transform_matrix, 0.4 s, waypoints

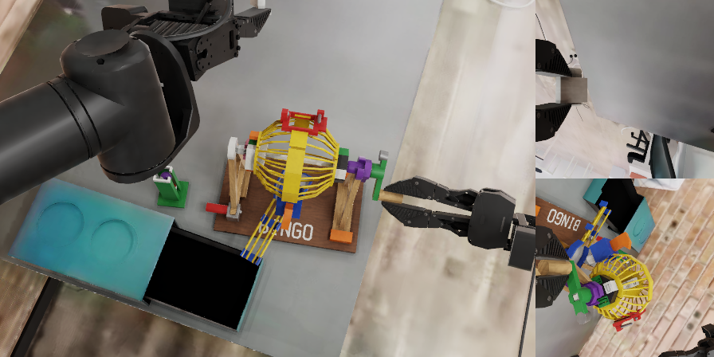R 417 -155 177, 33 90 -29, 85 -15 50, 17. L 645 49 369, 65 -44 -62, 68 -1 73, 32. Camera 154 42 1013, 33 0 -94, -1 -100 0
right matrix: -0.403 0.854 0.330 0.417 0.416 -0.151 0.897 -0.155 0.815 0.499 -0.294 0.177; gripper: 0.017
left matrix: 0.328 0.684 0.652 0.645 0.897 -0.010 -0.441 0.049 -0.295 0.730 -0.617 0.369; gripper: 0.032

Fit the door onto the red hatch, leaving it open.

right matrix: -0.402 0.854 0.331 0.417 0.416 -0.152 0.897 -0.155 0.816 0.498 -0.294 0.177; gripper: 0.011
left matrix: 0.727 0.558 0.401 0.517 0.648 -0.365 -0.668 -0.016 -0.227 0.745 -0.627 0.338; gripper: 0.000
